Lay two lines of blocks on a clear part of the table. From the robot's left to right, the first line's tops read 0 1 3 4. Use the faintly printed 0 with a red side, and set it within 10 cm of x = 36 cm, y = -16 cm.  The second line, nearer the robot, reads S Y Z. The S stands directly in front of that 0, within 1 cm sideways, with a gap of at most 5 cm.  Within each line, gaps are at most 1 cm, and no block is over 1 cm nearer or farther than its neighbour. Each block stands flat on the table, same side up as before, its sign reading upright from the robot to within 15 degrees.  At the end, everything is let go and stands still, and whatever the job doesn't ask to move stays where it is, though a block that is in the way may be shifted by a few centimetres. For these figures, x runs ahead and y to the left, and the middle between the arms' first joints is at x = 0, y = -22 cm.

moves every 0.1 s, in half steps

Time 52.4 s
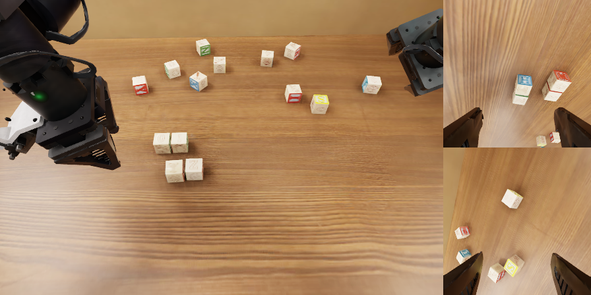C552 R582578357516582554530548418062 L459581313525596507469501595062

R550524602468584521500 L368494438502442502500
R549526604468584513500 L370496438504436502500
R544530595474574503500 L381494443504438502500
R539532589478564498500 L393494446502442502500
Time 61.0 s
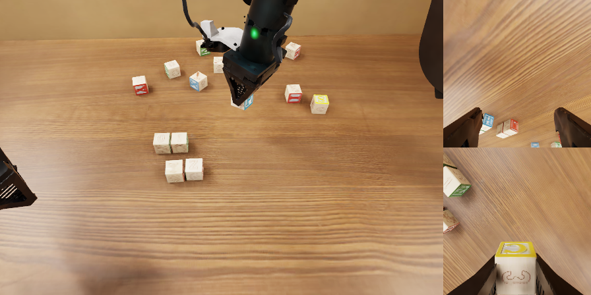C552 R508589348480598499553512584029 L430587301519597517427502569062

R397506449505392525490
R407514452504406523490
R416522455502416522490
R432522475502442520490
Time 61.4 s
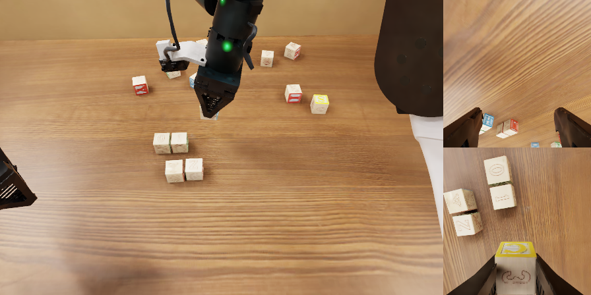C552 R494591342475596492508510599029 L430587301519597517427502569062

R445518492504460519490
R473538487497480512490
R493562475487492505490
R511572473486496495490
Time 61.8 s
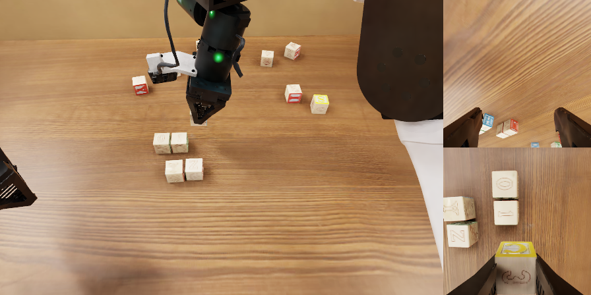C552 R490595342473596492497508600029 L430587301519597517427502569062

R518574480489498489490
R513558487495498493490
R509546487494498495490
R508534485492498497490
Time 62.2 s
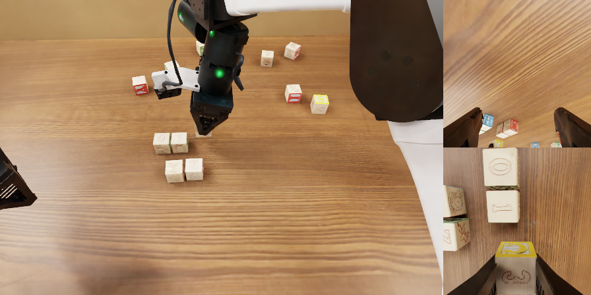C552 R492601342476597492497508600029 L430587301519597517427502569062

R504526484492498499490
R504524484492498501490
R502524482492498501490
R502524482490498501490
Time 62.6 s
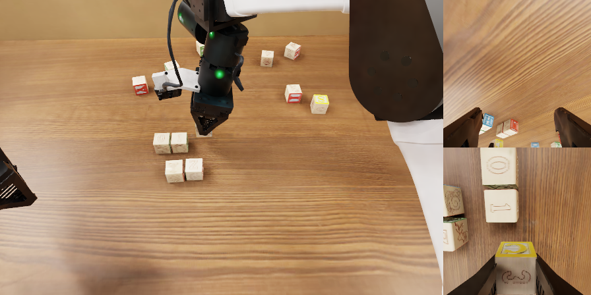C552 R492602342477597492497508600029 L430587301519597517427502569062

R504524482490498501490
R502518484492500501490
R499512488494500501490
R497504494
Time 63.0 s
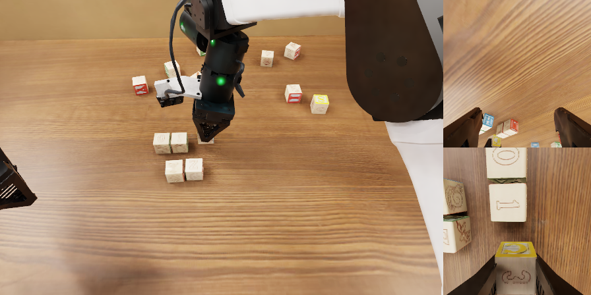C552 R493604340477597489496511599029 L430587301519597517427502569062

R496500498
hold
hold
hold
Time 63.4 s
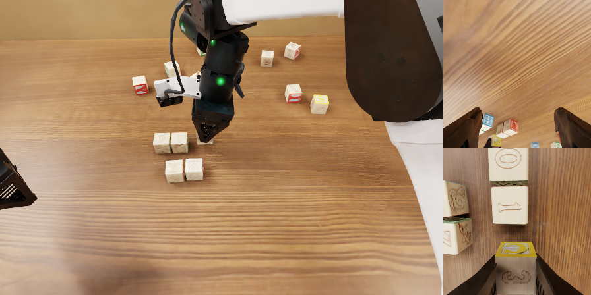C552 R492604340476596488496511599029 L430587301519597517427502569062

hold
R492506497
R485512494
R479516490
R479518488
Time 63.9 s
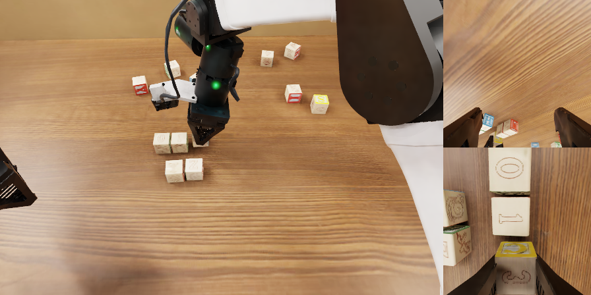C552 R490606339476596488495511599029 L430587301519597517427502569062

R483512490
R488510495
R494504497
hold
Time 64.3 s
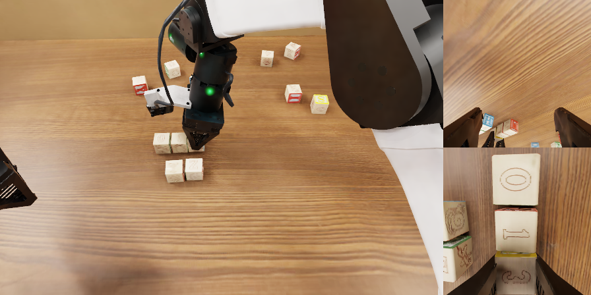C552 R488608338476596488495511599029 L430587301519597517427502569062

hold
hold
R498500502500502500534
R500502502500502500534
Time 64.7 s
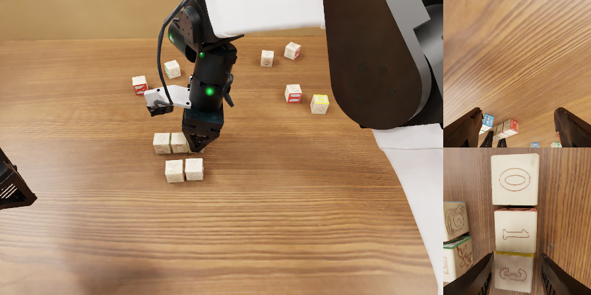C552 R488608338476596488496512599051 L430587301519597517427502569062

R498496502500500500519
R498492502
R495454508504500502500
R490416515510502505500
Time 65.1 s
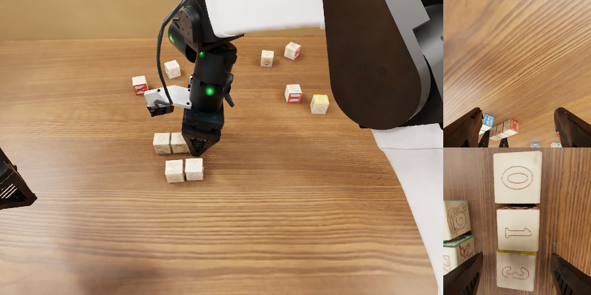C552 R488607338477596487496513599061 L430587301519597517427502569062

R495380528513508507500
R504354535517512508500
R526348573529534509500
R546350613541554510500
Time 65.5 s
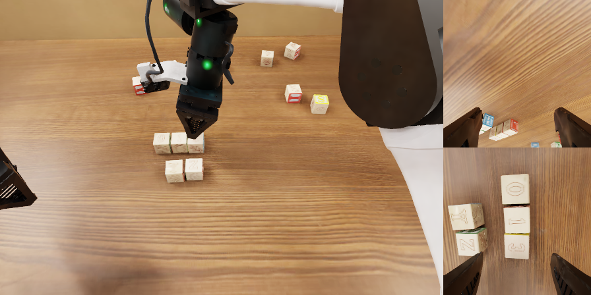C552 R488594341475597491503510599061 L430587301519597517427502569062

R585402630540580502500
R613452633535598494500
R625474626531608495500
R624478626530612499500
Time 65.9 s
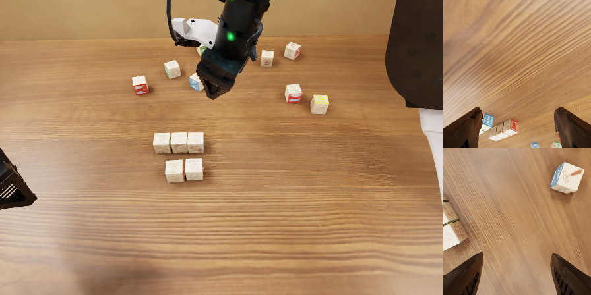C552 R501591362478595520547492588061 L430587301519597517427502569062

R621492629532614501500
R623510632532614503500
R622488642539614514500
R619470653546612523500
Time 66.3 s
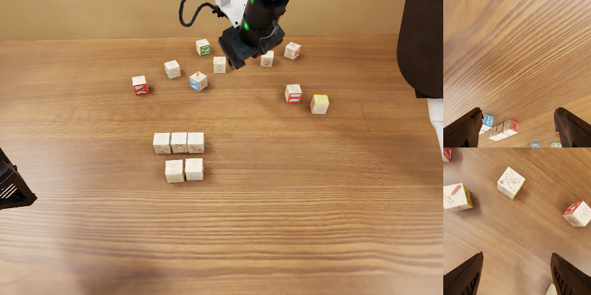C552 R515590385489586549586483549061 L430587301519597517427502569062

R623470648547610527500
R623466646551608532500
R613472627547594531500
R607478614543582529500
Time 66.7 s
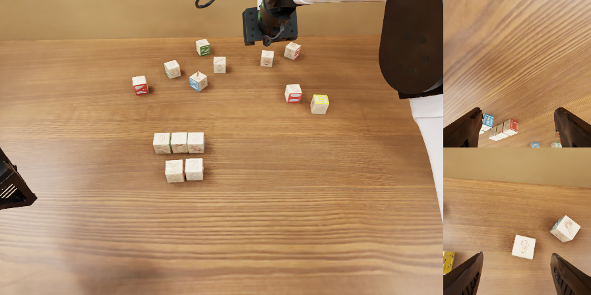C552 R528590407505571570600493500061 L430587301519597517427502569062

R584482583532560519500
R566480561525542513500
R549508527512526503500
R540536504502516498500
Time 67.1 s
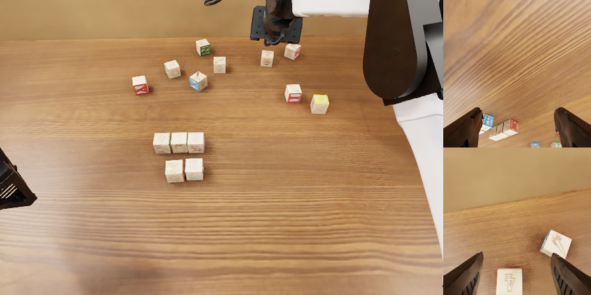C552 R534593414512565575598502482061 L430587301519597517427502569062

R511538493498506496500
R484538484495500493500
R485520490499502494500
R494504497
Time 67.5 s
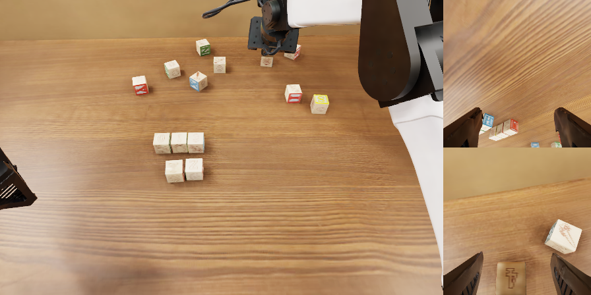C552 R532598413512567573599501483061 L430587301519597517427502569062

R504498500502504496500
R514500501500506496500
R518500502500506496500
R518500502501506494500
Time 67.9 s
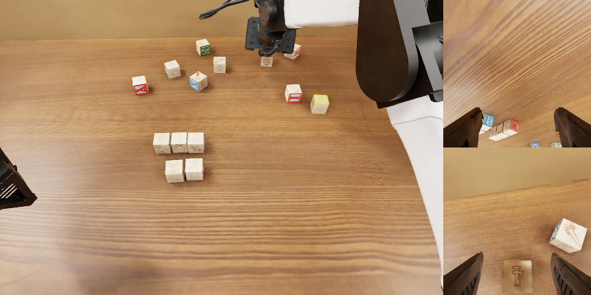C552 R531598413512567574599501483061 L430587301519597517427502569062

R516498502500506496500
R512500501
R508498501
R504498500
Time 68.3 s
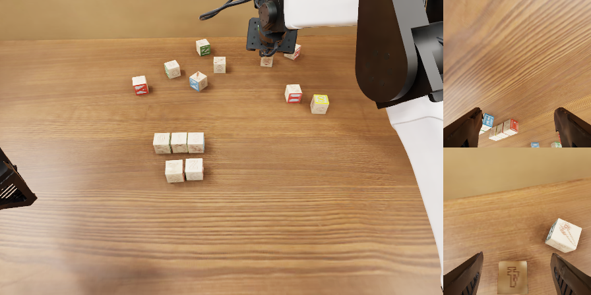C552 R532598413514566574598499482061 L430587301519597517427502569062

hold
hold
hold
R493516507502498500500
R487536513
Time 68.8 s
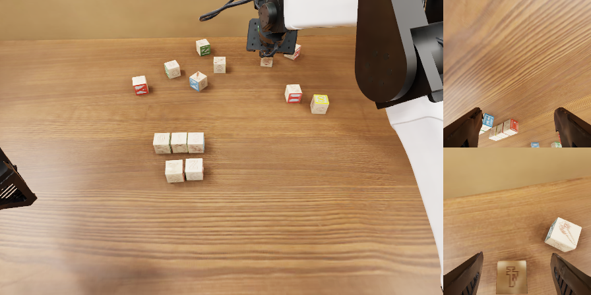C552 R532600413515566573598499481061 L430587301519597517427502569062

R489550511
R493546505
R495516506
hold
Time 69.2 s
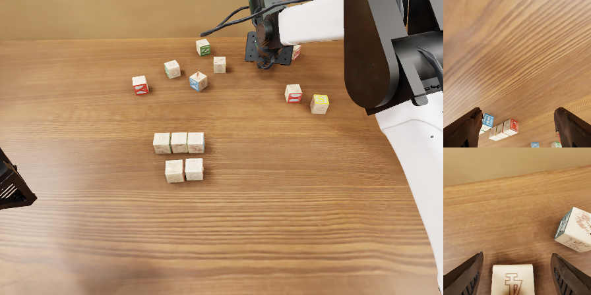C552 R532607414515566573598499481061 L430587301519597517427502569062

hold
hold
R498502498500498500460
R498502498500498498460
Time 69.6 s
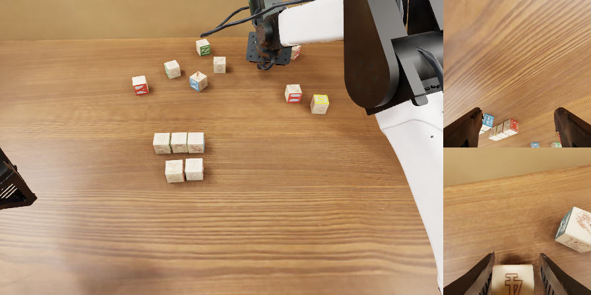C552 R532607414515566574598499481035 L430587301519597517427502569062

R498500498500498498478
R498500498500498498489
R498496498498498500489
R498490498498498500489
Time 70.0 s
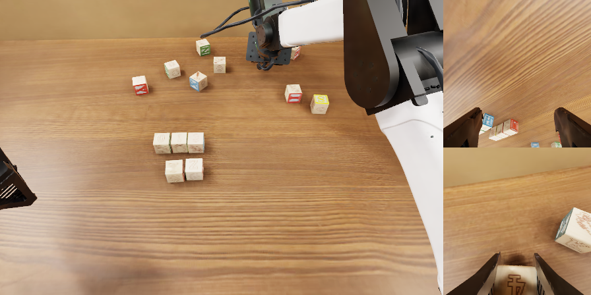C552 R532607414515565574598499481030 L430587301519597517427502569062

R495438508506498501490
R490386515514498503490
R479356512511490507490
R466328513513480509490
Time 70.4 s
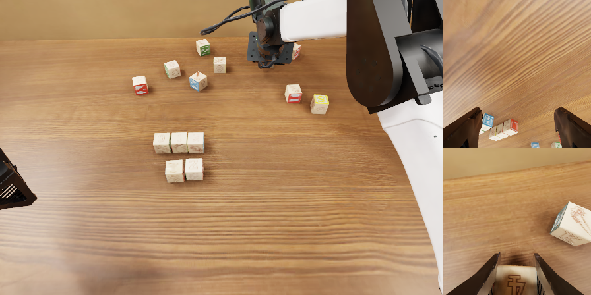C552 R532605412515569571598497483030 L430587301519597517427502569062

R457328491511460511490
R453346467507444509490
R460388425500424504490
R463430398496410500490
